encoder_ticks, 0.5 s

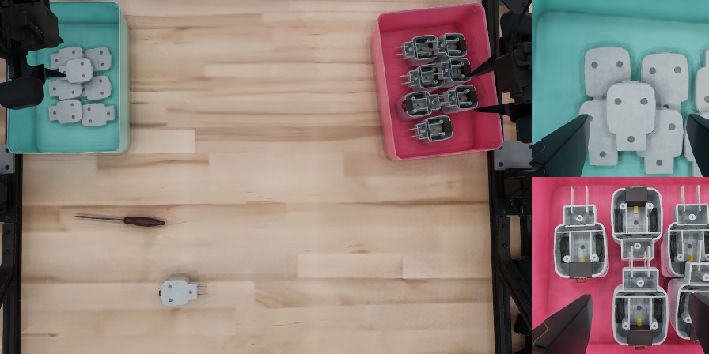R joints -77 66 40 -61 -25 -83, 151 -349 105, -5 44 -90, 99 12 0, 51. L joints 68 81 48 -49 16 60, 214 319 88, 3 -31 -95, -100 -10 0, 52. Camera -3 3 700, 4 -2 -100, -1 -100 2
1171,2803,2505,1354,1758,1100,51,2818,2973,2599,1494,2227,2734,52

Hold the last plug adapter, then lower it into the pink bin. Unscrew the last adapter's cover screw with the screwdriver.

1540,2642,2457,1472,1758,1536,55,2495,2840,2593,1380,2131,2462,46
